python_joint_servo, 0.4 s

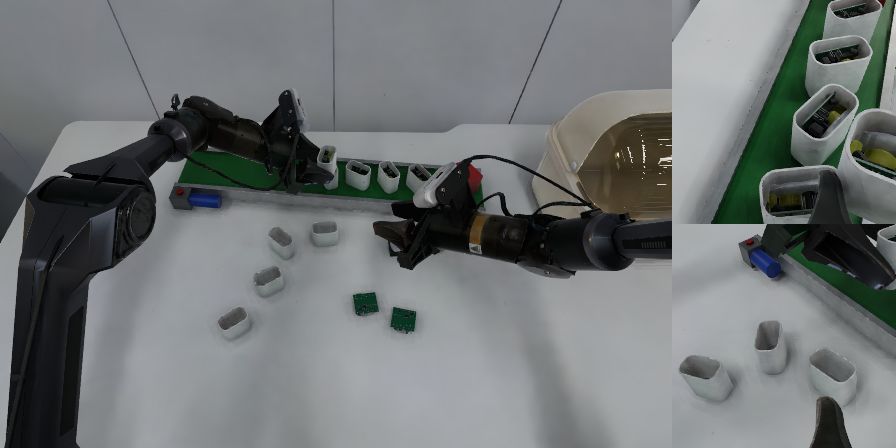R joints 20 106 -45 -53 -40 35, 371 -52 150, 49 75 -44, 79 -60 -15, 46. L joints -9 143 -114 -63 61 100, 511 54 115, 14 -81 -57, -98 -21 5, 47. Camera -13 33 677, 58 0 -82, -1 -100 0
right.servo_j([0.342, 1.853, -0.780, -0.927, -0.698, 0.603])
right.gripper.move(0.046)
left.servo_j([-0.155, 2.493, -1.983, -1.093, 1.069, 1.741])
left.gripper.move(0.047)

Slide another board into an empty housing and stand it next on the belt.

right.servo_j([0.454, 1.795, -0.776, -0.859, -0.449, 0.730])
left.servo_j([-0.078, 2.569, -2.148, -1.070, 1.054, 1.642])
left.gripper.move(0.002)
